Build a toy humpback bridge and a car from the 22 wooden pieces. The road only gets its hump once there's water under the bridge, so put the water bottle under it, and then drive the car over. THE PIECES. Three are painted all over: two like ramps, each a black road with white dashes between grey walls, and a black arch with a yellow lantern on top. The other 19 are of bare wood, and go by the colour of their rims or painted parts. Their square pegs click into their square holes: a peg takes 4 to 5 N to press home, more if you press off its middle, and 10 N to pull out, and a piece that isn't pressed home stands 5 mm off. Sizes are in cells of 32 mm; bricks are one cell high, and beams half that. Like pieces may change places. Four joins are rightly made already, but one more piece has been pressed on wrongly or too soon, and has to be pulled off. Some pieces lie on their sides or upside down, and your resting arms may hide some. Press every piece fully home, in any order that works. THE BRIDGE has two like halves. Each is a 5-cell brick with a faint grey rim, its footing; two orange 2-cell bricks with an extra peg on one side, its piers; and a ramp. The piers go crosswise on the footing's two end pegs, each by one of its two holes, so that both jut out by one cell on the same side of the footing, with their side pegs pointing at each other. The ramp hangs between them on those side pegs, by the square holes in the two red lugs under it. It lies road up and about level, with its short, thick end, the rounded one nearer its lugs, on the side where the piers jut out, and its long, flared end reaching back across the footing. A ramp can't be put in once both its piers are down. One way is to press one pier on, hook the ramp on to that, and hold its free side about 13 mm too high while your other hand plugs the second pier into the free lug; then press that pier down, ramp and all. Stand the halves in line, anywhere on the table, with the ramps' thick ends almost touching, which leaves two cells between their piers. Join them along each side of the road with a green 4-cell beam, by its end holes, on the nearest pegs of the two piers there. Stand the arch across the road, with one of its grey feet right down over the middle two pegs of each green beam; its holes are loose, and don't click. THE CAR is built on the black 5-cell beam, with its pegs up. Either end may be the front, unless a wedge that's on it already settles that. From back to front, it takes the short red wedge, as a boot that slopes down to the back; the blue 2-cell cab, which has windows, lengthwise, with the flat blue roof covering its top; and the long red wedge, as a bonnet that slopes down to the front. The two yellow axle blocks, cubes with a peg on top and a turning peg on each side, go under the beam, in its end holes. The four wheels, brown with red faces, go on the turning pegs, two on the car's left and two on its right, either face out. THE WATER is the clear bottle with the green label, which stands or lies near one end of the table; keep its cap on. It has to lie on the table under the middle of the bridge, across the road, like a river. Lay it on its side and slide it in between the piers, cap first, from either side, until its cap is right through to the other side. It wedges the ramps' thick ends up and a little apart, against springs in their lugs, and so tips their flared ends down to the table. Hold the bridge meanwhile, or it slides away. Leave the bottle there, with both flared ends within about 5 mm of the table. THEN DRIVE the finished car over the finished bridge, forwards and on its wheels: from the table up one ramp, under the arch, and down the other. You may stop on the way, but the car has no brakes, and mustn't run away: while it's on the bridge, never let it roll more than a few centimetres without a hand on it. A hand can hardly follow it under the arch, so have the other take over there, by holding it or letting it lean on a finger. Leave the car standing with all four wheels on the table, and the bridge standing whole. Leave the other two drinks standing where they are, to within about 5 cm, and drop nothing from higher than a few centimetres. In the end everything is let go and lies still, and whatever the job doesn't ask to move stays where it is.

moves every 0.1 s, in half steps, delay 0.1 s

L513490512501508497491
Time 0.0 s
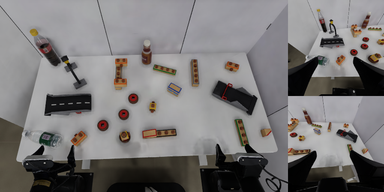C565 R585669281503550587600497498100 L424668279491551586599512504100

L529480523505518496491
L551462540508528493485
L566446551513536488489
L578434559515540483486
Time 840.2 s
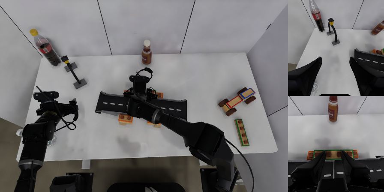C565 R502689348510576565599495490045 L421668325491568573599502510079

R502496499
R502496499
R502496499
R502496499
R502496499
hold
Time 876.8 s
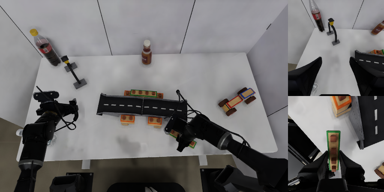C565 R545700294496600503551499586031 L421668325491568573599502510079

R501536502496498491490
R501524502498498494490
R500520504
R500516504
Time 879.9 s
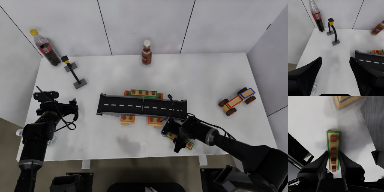C565 R545712294501600500550499587031 L421668325491568573599502510079

R502506495500498500517
R503506492499498498517
R503506492499498498512
R503506492
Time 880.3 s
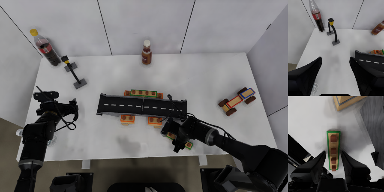C565 R545712294501600501549499587047 L421668325491568573599502510079

R506506493
R506506493
R504506494
R503504497
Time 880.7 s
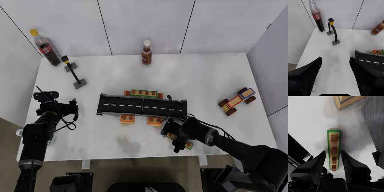C565 R545712294501600500549499587047 L421668325491568573599502510079

R503504497
R503504497
R503504497
R503504497
R503504497
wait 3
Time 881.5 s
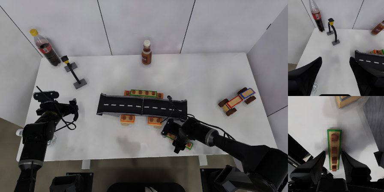C565 R545713294502600500549499587047 L421668325491568573599502510079

hold
R499474498 L525500514494506496500
R501448497 L550502527491512493500
R503432507502506504500 L571500536488516492492
R505428517504510505500 L578502537485518491492
R506434521505514507500 L576502532486516493495
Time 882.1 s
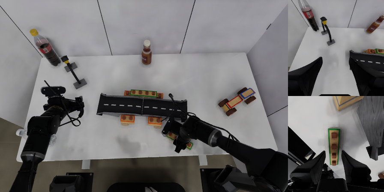C565 R546707294502600501550499587047 L429669329499571570600499503074

R511442528506520509500 L579502528486516493494
R515446533509524511500 L581504525487514495495
R520450537510526513500 L585506524487516495500
R512462525506520510500 L558504515490510497500
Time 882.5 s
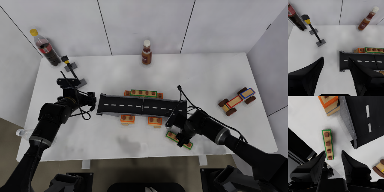C565 R548699299499600505558497582047 L442670335508576564600495494067

R514462524506520510500 L558504511490510497495
R518460527509524511500 L568506509488510498495
R522454534512528513500 L582508510487512499500
R514464524508522510500 L557506507491508499500
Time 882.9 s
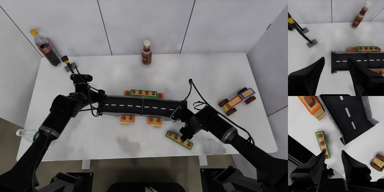C565 R552695304496599510566496575047 L454671337514580559599493487063

R515468526509522511500 L557506503491508499495
R520470528512524513500 L567508501491510499495
R525466535514528514500 L584510500489512500500
R516470528511520511500 L560506499492508501500
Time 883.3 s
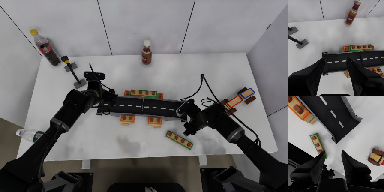C565 R556692307494599514575495566047 L465673338517583553598491482059

R517472530513520512500 L559508496493508503500
R522470532515524511500 L565508491493508503500
R528468536518528512500 L582512488490510502500
R519474527513520512500 L557508492492508501500
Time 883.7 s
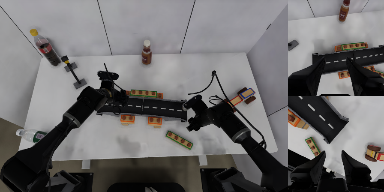C565 R560689312493598521582494557047 L476675337520585549597491476059

R523474525513520510500 L557508487494508502500
R528472527515524511500 L564510483493508503500
R534470531517528510500 L580512478493510503500
R522474523515520509500 L556510484494506502500
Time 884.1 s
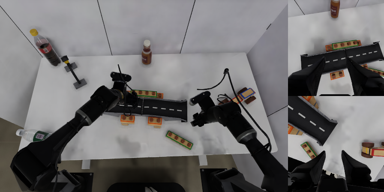C565 R565687316493596527589493546047 L487677335521587544595491471059

R526476522515520509500 L554510480495506504500
R533474523515522509500 L561512475493506505500
R540470525517528510500 L574514470493508505500
R526476517512520508500 L553510476495506504500
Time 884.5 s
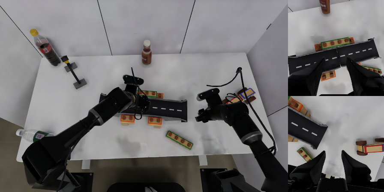C565 R571684319494594535593493535047 L498679332522589540594492467059

R528476517514520507500 L551510473495506504500
R535474516516522508500 L556512468496506506500
R542468519519528510500 L568514461496508506500
R529476514514520507500 L549510471498504505500
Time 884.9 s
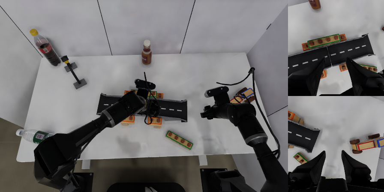C565 R577682322496591541597493524047 L508682327521591536593493463059

R531476513514520507500 L547510468498504505500
R539472512516522507500 L552512464498506505500
R547468513520528507500 L563516453496508506500
R532474511516520507500 L544512465497504503500
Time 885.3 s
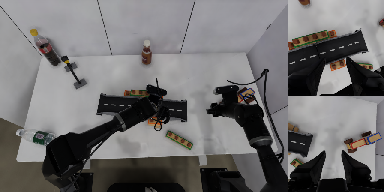C565 R583679324500588547599494512047 L517685321521592534591494460059

R533474508516520507500 L543512463498504505500
R542470507517522504500 L547514457498504505500
R549466508519526505500 L558516446499506507500
R533472506515520505500 L542512459500504504500
